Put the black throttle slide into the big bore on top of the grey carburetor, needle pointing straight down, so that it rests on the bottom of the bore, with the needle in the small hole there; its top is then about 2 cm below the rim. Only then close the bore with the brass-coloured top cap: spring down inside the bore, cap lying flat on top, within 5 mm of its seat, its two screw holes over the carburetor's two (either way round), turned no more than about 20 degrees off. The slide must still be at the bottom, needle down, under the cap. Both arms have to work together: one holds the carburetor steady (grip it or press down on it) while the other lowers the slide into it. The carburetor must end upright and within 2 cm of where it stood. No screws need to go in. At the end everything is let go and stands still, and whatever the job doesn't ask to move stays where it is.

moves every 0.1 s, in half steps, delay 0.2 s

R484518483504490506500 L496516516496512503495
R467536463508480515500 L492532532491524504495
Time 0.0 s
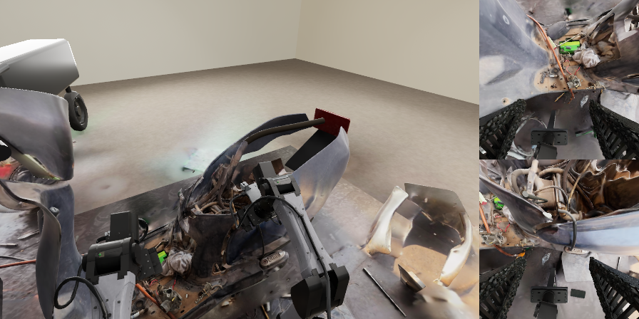C533 R512655401475589539585500553094 L429651350474588540586503551094

R464538457511476519500 L491536540491528504500
R449522451519468525500 L488542550490534506494
R439516457523464530500 L490542555490540506494
R440518463520464526500 L492536550493538505500
R440520463519464528500 L490538554493540505495
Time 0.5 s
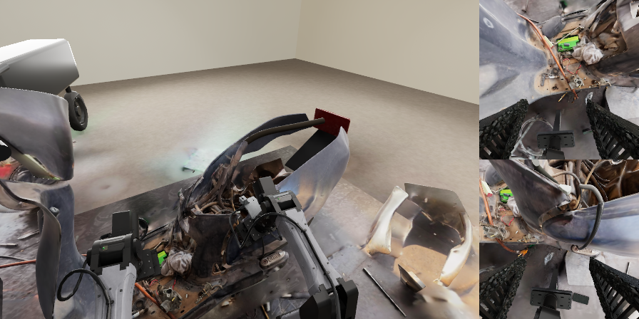C533 R508666393465586537579505562094 L427658356477590537592508538084

R437520461523462530500 L490540554493542505495
R441518461519464528500 L491536549493538505500
R436516463520464531495 L491542552490540506494
R428516470522462532495 L490544554490542506494
R435516473521464529500 L491538547493538505500
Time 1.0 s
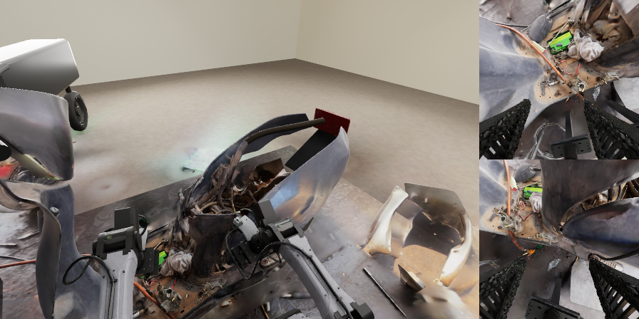C533 R499675384449578535565510575092 L425666365482592535598513516077

R430514480520464531500 L490538551493540505494
R421512487523464534500 L490536554493542505494
R425510488522466532500 L491530549494538504500
R422508489522464532500 L488528554495538504495
R418504494525464535500 L487524556497540505495
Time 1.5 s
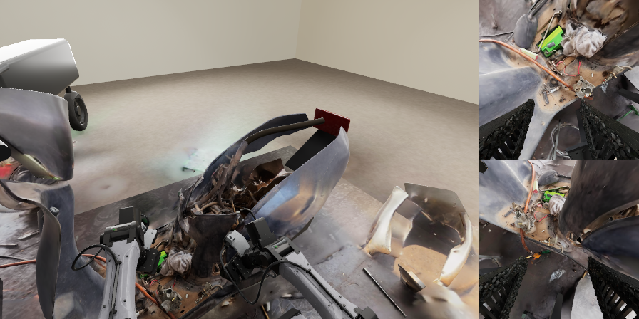C533 R488687378434570527548513587090 L424677373487595529599515492068

R422502494523466534500 L489520553497538505500
R420510493521464533494 L490526554495540504494
R416508493524462537494 L490530555495542504494
R421504491523464534500 L491524549495538504500
R421504488525462535500 L490530551494540504494
